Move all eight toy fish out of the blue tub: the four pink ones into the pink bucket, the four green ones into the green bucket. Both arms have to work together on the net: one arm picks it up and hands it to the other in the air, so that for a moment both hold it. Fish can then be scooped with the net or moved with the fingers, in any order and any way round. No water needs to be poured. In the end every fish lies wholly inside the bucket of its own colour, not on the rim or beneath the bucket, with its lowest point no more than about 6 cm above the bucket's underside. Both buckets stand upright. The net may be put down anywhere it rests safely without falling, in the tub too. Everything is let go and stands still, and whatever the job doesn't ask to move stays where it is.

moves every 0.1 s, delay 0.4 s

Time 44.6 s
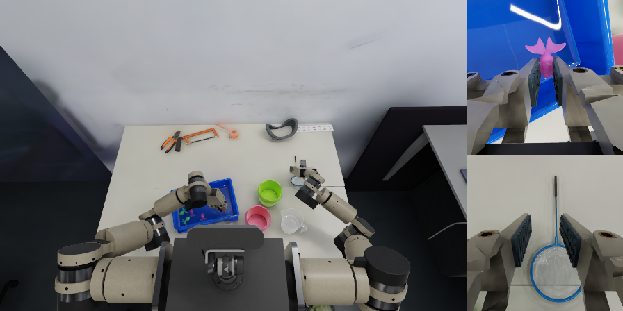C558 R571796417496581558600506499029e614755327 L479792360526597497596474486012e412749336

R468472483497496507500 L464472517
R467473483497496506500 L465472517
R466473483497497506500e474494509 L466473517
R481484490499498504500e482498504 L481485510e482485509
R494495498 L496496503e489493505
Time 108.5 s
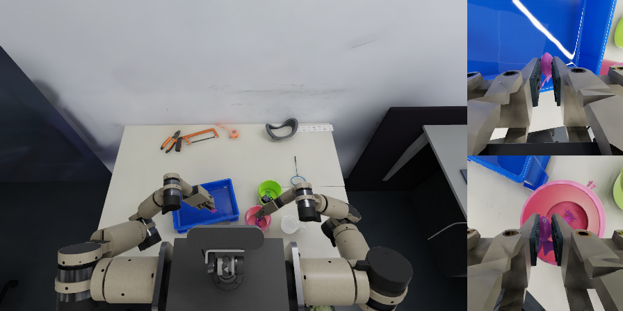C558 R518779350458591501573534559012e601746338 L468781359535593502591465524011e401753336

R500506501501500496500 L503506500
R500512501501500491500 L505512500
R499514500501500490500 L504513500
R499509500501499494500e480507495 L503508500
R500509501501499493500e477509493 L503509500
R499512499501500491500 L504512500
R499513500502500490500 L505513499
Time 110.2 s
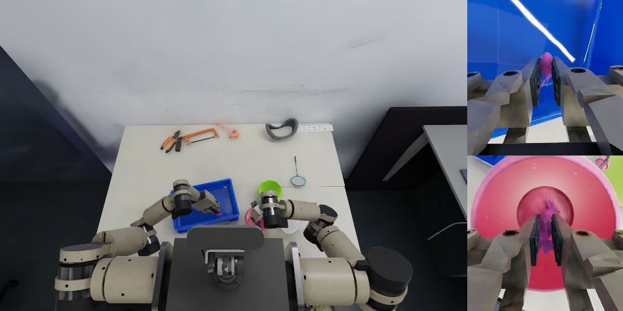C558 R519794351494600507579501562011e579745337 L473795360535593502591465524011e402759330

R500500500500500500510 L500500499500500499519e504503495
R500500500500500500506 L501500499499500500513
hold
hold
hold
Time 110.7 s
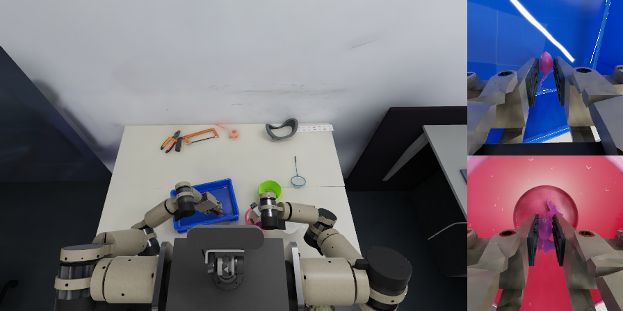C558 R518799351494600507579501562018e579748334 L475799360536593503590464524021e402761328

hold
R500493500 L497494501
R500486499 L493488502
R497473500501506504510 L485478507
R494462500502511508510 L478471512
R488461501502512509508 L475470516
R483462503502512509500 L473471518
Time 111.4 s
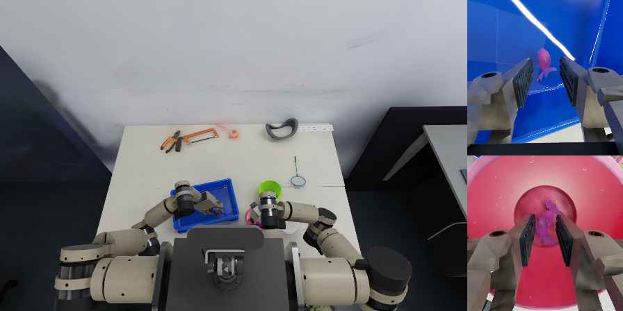C558 R519797351494600506579501562021e578747335 L474798360536593502590465524028e402760329

R477466505502511508500 L472474519
R472469506502512509500 L472475519
R483483503501507505500 L484486511
R496496500 L497496504e493496504
Le495498502
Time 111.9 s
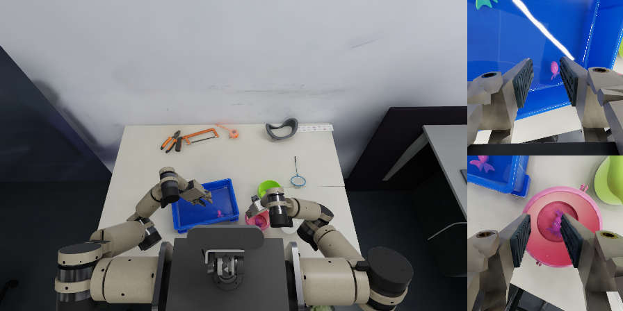C558 R512777352482598512589511545031e574742337 L461783367536593501590465524028e399754336

hold
hold
hold
L486513511501495500500e488509494
L456538532502486500500e469524482
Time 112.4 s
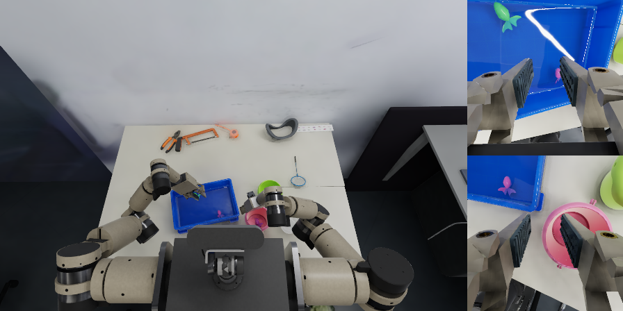C558 R507771353478596515591515538031e570739337 L456778371536593502590465524028e394750339

L447544533502485501500e466524479
L472522513501493501500e483511489
L495504501
hold
hold
hold
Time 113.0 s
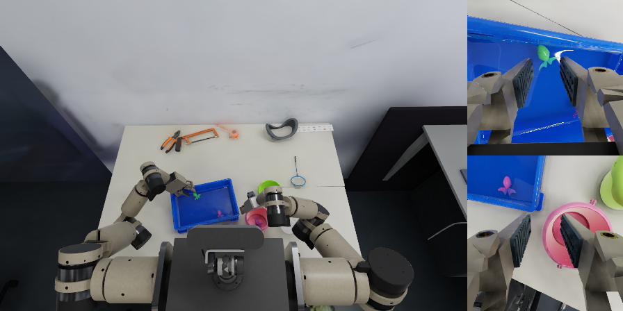C558 R507771353478596515591515538031e569739337 L441790381535593510586464537028e385757334

R493504501500501501500e499500499
R475513502499503502500e494499498
R458523504499506503500e487497496
R451529508500508504500e485497494
R452530512501509505500e484497493
R463526513502507504500e487497494
R477517509502504503500e492498496
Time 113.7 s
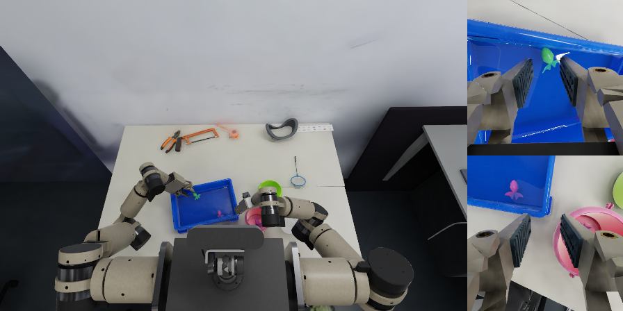C558 R499775354475596515592518534031e568739337 L440791382535593510585464538028e384757333

R493506504e497499498
hold
hold
hold
hold
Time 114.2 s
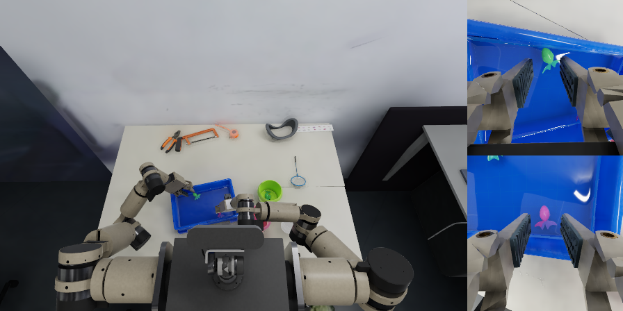C558 R479787359470593520594525523031e561737334 L440791382535593510585464537028e384757333

hold
hold
hold
hold
hold
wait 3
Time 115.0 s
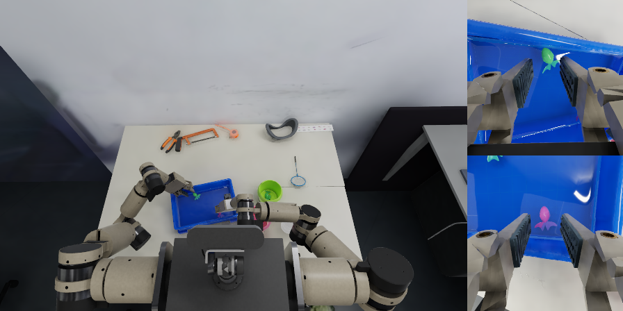C558 R479788359470593520594525523031e561737334 L440791382535593510585464537028e384757333

hold
hold
hold
R498505500502500498500 L501504500
R495511501503500497500 L503508501
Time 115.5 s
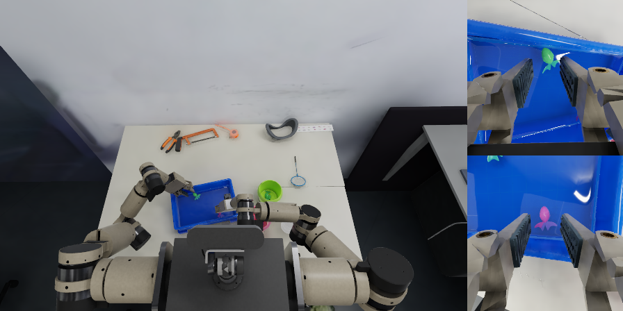C558 R479788359470593520594525523031e561737334 L440791382535593510585464537028e384758333

R494512501502500498500 L503510501
R496510501502500498500 L503508500
R497510502503500497500 L503508500
R496512502503500497500 L503510501499500501500
R496513502502500498500 L503510501
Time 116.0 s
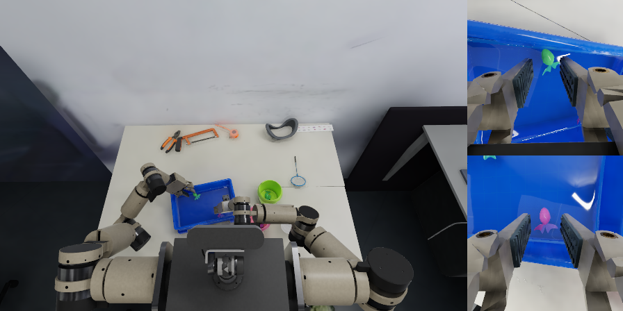C558 R478791360473593523595522524031e559737333 L441793382535593511585464538028e384758333

R497509502502500498500 L503507501
R497509502 L503507500
R497512504 L504509500
R498513504 L504510501
R499509503 L503508501
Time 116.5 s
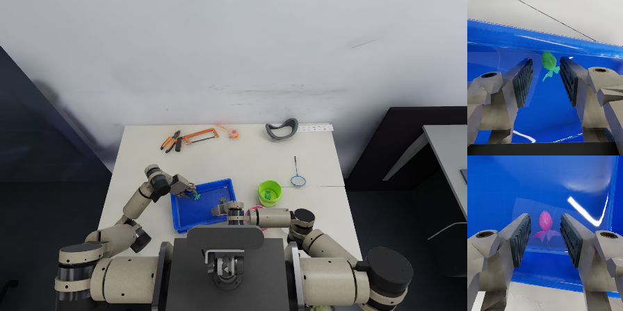C558 R476797361477593527595517525031e556738330 L442798383534594510586465538028e385759332

R500503501500500500477 L501503500500500500479
R500501500500500500477 L500500499500500500479
R500501500500500500485 L500500499500500500486
L500501499500500500493
L500501500500500500494
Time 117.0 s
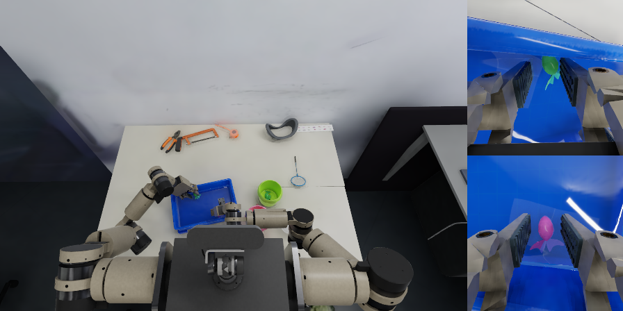C558 R474802362477593528596516525027e555737330 L444802383534594510586465538025e385760330

L500501500499500500494
R502493498 L499494498
R503487497 L498487496
R506475496500500501490 L506477491500500500495
R509464494500500502490 L514469487
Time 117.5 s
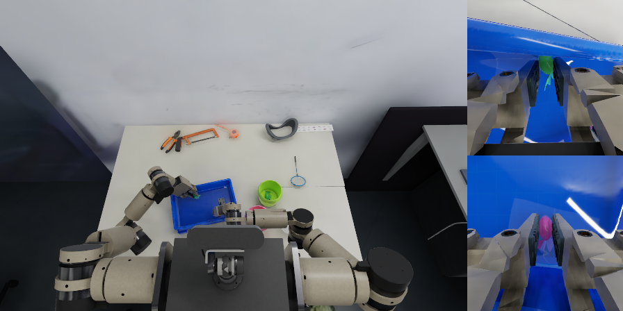C558 R474802362477593528596516525013e555737330 L444802383534593510586465538014e386760331

R510460496500500503490 L521469485499499497500
R509460497501499503490e506499505 L524473484497498494500
R510460497501500503490e503499503 L526474483497498494490
R510461496500500503490 L527475483497498494490
R505478499 L515487491498499496504
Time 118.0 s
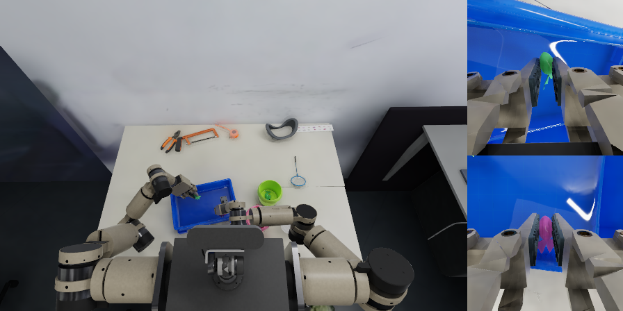C558 R478789360476593528595517526013e557734333 L447791378534593509585465538011e389758333

R500496500 L503497498
hold
hold
hold
hold
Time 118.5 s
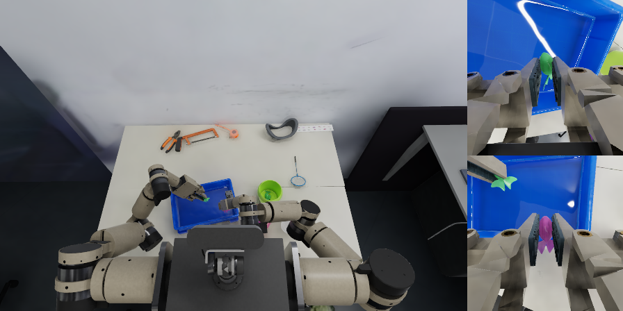C558 R482773359472592529594521526013e560732336 L458781371542590506581459542011e398756334

R511503499497502498490e504502501
R539512494490508493490e511506504
R567517487483513488490e518510505
R577515483480513485490e521511505 L500500500500500500490
R569509482482510487490e519510504 L500500500500500500504
R546504487489506491490e513507502
R515501496497502497490e505502501
R502500500
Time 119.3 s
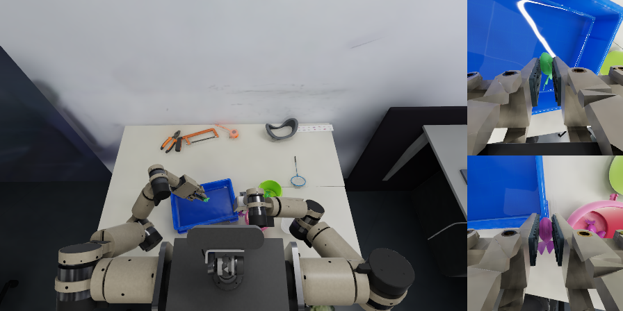C558 R503778354489598513599510510013e564734338 L458781371543590506581459542011e398756333

R500500500
hold
L500500500500500500490
R501504500 L503504497
R501508500 L506508493500500499504
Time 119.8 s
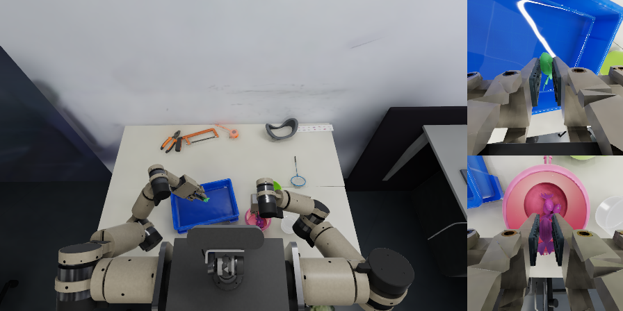C558 R519780350500600501600500502012e569737339 L458781371543590506581459542011e398756333

R500509500 L507509491
R500509500 L507509492
R501508500 L506508493499500499500e495504497
R501509500 L506508493e493505497
R500510500 L506510494
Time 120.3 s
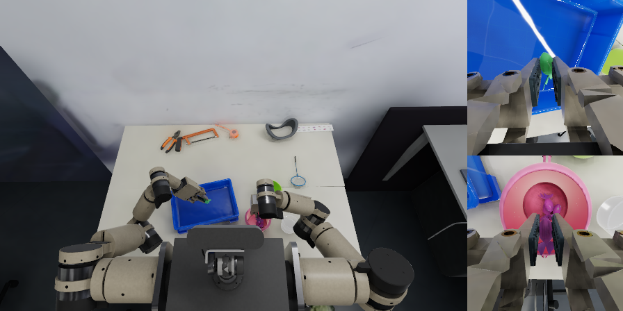C558 R519782350500600501600500502012e570738338 L460783369543590506581459542011e398758332

R500511500 L507510493500499499500
R501511500 L507510493
R501507499 L504508495
R500507499 L504508497499500499500
R500510500499500500490 L506510497
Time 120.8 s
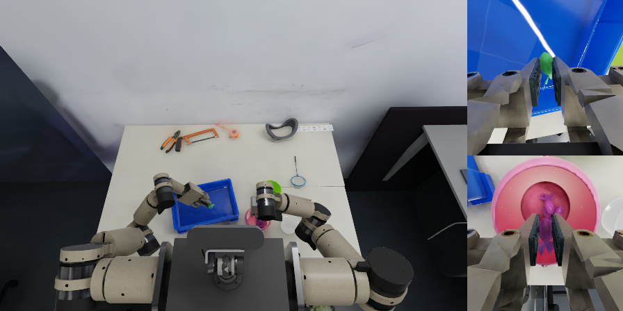C558 R519786350500600501600500502012e571741337 L463787366544590505580458543011e397761329

R501512500 L507512497499499499500
R501511500 L506511497
R500511500 L505511498e496503498
R500512500 L506512500e496502498
R500512500 L506513501
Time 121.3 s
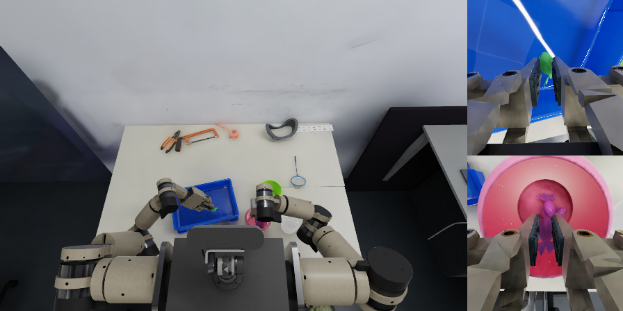C558 R519791350500600500600500502012e573743336 L466792363546589505579457544011e397764325

R501510500 L505510500
R501505500500500500514 L502505500500501500518
R500501500500500500509 L500501500500501500518
R500500500500500500506 L500500501500500500513
hold
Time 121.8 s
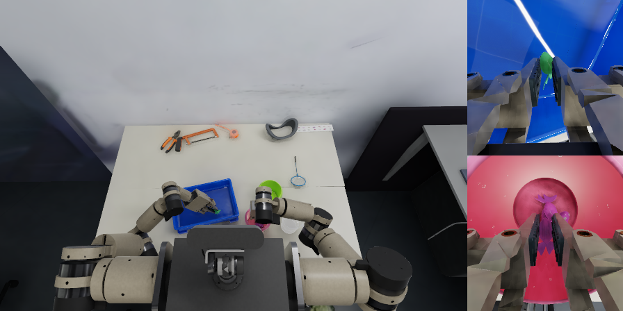C558 R519798350500600500600500501012e574746334 L470799363546588505578457545011e396766323

hold
hold
hold
R499493500 L496494500
R499486500 L493488500
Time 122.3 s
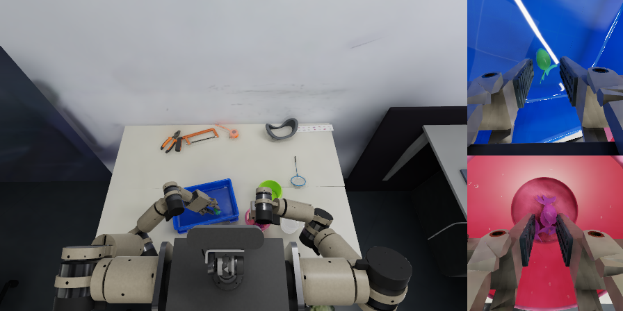C558 R520799350500600500600500501021e575746334 L471799363547588504578457545028e396766323

R492471502500500500510 L483476504
R485457504500500500510 L473465508
R476456507503497507508 L470465512502499503500
R470458509506495514500 L468466515503498506500
R467462510507494515500 L467467517503498507500
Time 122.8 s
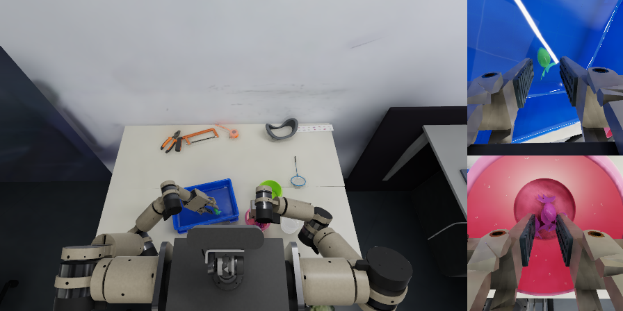C558 R520796350500600500600500501021e574745335 L469797363547588504578457544028e396765324

R465464511507494515500 L466469519502498507500
R463468510506495514500 L467470520502498507500
R462470511506495514500 L467471520503498507500
R479483506504497508500 L481484512502498504500e484481514
R496496501 L496496503e487492506
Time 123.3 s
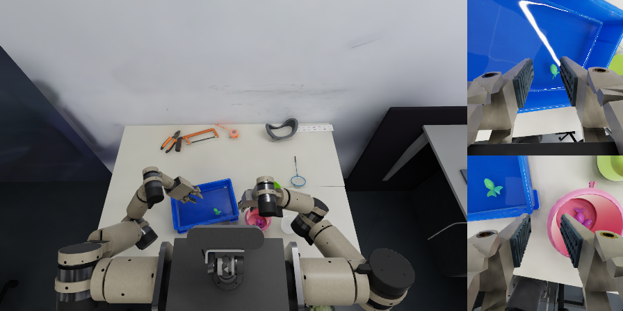C558 R504772355481598507598518509031e568734340 L450777370538592508581463545028e392754336

hold
hold
hold
R495507502501498500500e500504498
R483526506505493500500e497512493
